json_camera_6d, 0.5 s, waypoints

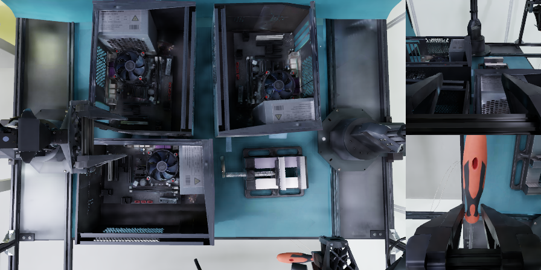R 266 293 589, -3 8 100, -2 -100 8, 19. L -175 3 538, 100 -2 5, 2 100 -5, 70. Camera 830, 2 -5 -100
{"right": {"position": [0.266, 0.293, 0.589], "rotation": [-0.999, 0.016, -0.034, -0.018, -0.997, 0.080], "gripper": 0.019}, "left": {"position": [-0.175, 0.003, 0.538], "rotation": [0.045, -0.048, -0.998, 0.019, 0.999, -0.047], "gripper": 0.070}}

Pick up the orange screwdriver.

{"right": {"position": [0.143, 0.218, 0.525], "rotation": [-0.955, -0.036, -0.294, -0.035, -0.972, 0.234], "gripper": 0.000}, "left": {"position": [-0.157, 0.002, 0.524], "rotation": [0.116, -0.049, -0.992, 0.020, 0.999, -0.047], "gripper": 0.070}}
